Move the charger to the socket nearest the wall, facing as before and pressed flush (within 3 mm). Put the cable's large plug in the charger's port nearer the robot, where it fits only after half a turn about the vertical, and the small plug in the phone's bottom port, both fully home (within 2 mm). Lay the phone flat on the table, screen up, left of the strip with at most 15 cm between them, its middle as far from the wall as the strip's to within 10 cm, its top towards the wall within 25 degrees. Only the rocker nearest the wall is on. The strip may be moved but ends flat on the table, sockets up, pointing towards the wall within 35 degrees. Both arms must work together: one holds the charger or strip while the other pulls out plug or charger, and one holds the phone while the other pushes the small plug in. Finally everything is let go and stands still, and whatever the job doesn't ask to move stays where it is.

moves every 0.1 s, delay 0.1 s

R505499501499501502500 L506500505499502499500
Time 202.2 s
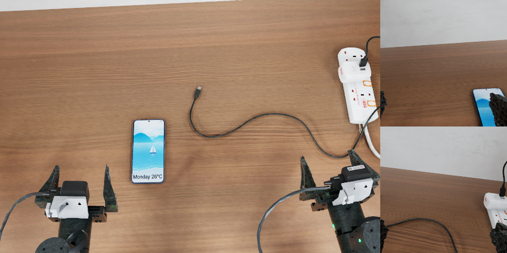C569 R564679309490508599599489511090 L450684301504511599600506496089

R511499503497502504500 L512500509498504499500
R520498505495504507500 L522504517495508498500
R523494506494504510500 L528504522494510497500
R522487506495503512500 L530504524493510496500
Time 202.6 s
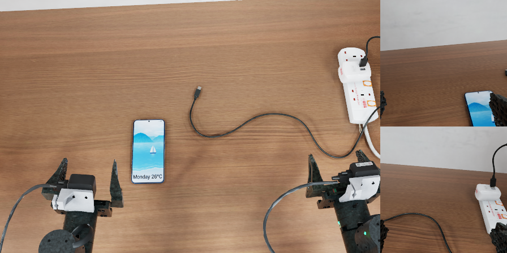C569 R571681311497514599600492505090 L455684304511512599599505489089

R521484507495502513500 L534501522494511496500
R522485507495502514500 L537491522498512496500
R523485508496502514500 L538484523501512496500
R523485508496503514500 L540486520501513497500
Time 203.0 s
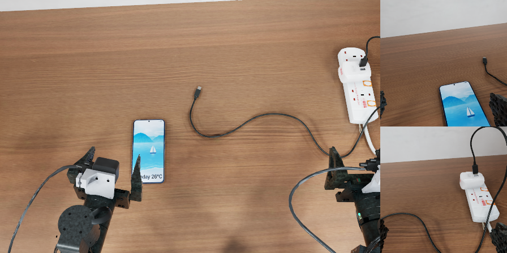C569 R582681314503524597600504496090 L466690310524521595597502475089

R524484509496503514500 L543489516501513498500
R527484510496504514500 L546490514502514498500
R517487507498502510500 L533487512503510497500
R516488506498502510500 L533488511503510497500
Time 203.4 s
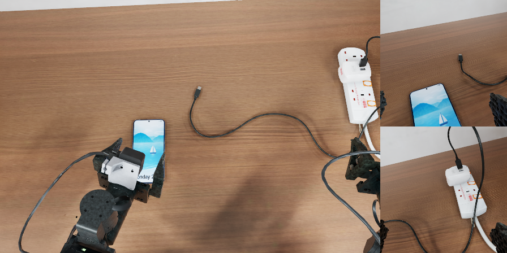C569 R592679317507533594598516488090 L479693313537525589592501461089

R519487507497503510500 L539488511503512497500
R527486509496505511500 L548491512502515498500
R520487507498504509500 L539490511503512497500
R521487507498504509500 L540490510503513497500
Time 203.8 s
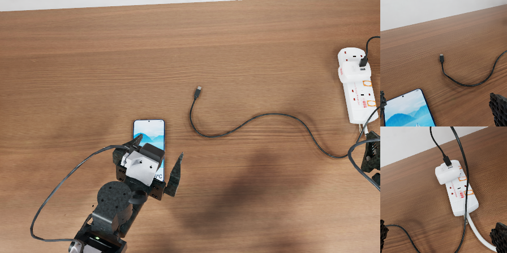C569 R600679319508540591595525481090 L489695315546526585588501452089

R524489508496505510500 L545492510503515498500
R530485510496506511500 L552494511502517498500
R521487507498504508500 L540491509503513498500
R522487507498505508500 L540491508503513498500
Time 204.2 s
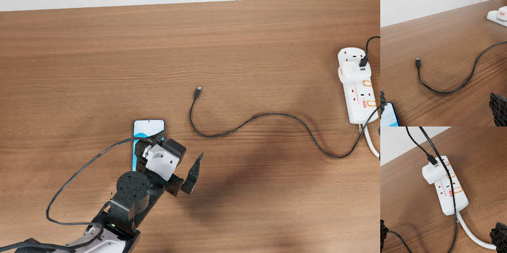C569 R609679322509549587590533472090 L500698317557528578581500441089

R526486508497506509500 L544492508504515498500
R533487510495507511500 L552494510503517498500
R524488507498506508500 L540493507503514498500
R522490509498506507500 L541492506503514498500
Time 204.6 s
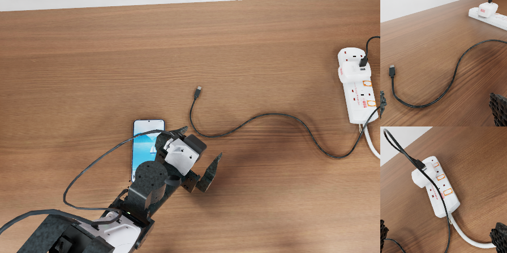C569 R617679324509556582585539465090 L511700319565529570573499432089

R522491510497507509500 L545494507503515498500
R528492512495508510500 L553496508503518498500
R523493509496508507500 L543496506503515498500
R520496512496508507500 L543496504502515499500
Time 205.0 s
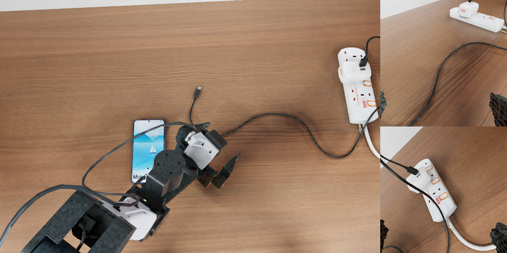C569 R623678327507562578579544458090 L522702321574529561564499423089

R517499516495509509500 L547498504502516499500
R517502520493510511500 L553499505502518498500
R512501516495508508500 L540497504502514498500
R510501518495508508500 L540498503502515498500
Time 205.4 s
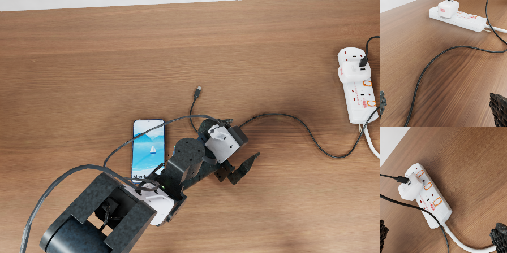C569 R629680331507568573571548449090 L534705322581531551554498416089

R510502522494508509500 L545498504502516498500
R511504527493509511500 L553500504502518499500
R508503520495508508500 L540497501502515499500
R509503519495509508500 L540496501502515498500
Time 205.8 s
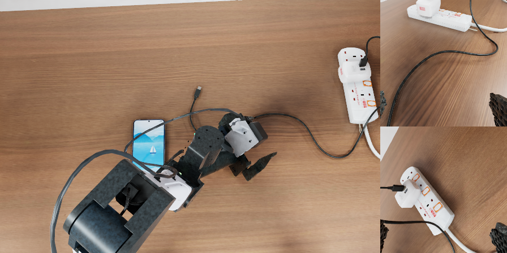C569 R632684337505574567563550441090 L545708324586532540543497410089

R509503522494509509500 L544498502502516498500
R511505527493510510500 L550501503502518498500
R512509531491511513500 L544499500502516498500
R514511535490513515500 L537496500502514497500
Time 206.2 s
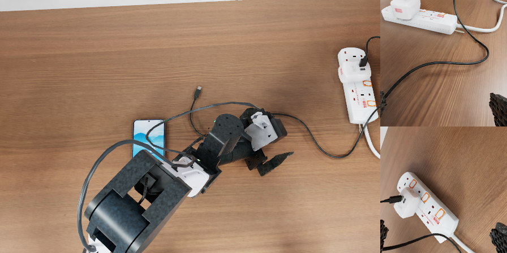C569 R635687343502580560553550432090 L556711325590534528531496405089

R515511539489515516500 L526493499503511497500
R513512540489515516500 L518493498503508497500
R506514542490516516500 L512493498502506497500
R500516543490516516500 L511493499502505497500
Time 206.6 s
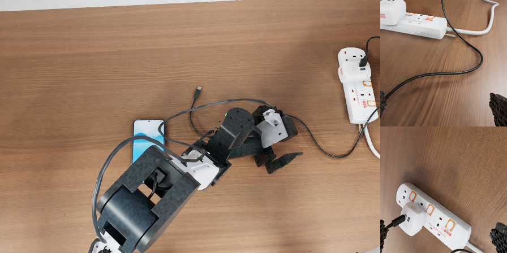C569 R639693354493588548536547419090 L561711325592533522524497403089

R497511530493512511500 L511493500502504497500
R492512529494512510500 L511493500502504497500
R487512530494512511500 L511493500502504497500
R486513532494512511500 L511493500502504497500
